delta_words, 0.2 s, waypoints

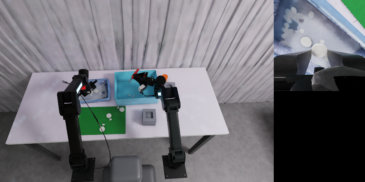R -10 890 710, -95 -14 27, -12 99 8, 26. L -336 1026 671, -3 96 28, -72 17 -68, 35. Camera 1096, 1 83 55, 100 -1 0

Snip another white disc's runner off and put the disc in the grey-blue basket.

R close 1 L left 9 down 11 near 3 tipnear 3 cw 2 close 35
